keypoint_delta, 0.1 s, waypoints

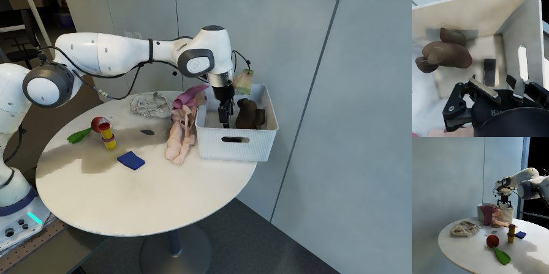R 88 489 723, 19 98 0, -25 5 -97, 87. Camera 612, 0 62 79, 100 0 0

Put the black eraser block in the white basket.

R474429500509495507505500499
